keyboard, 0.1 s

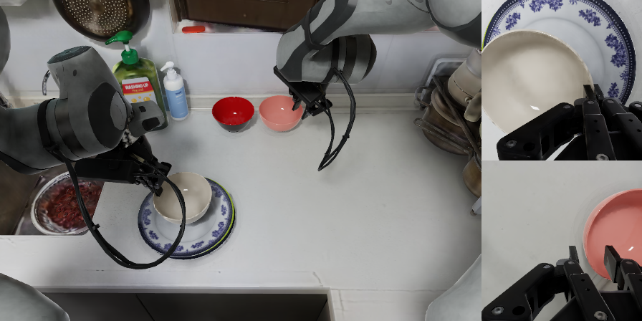R 153 623 706, -14 98 17, -62 -22 76, 32. L -198 626 450, 21 98 -6, -94 21 26, 3. Camera 722, -1 76 65, 100 2 0

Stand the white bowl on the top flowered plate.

R> a1 f7 w2 L> f8 x2
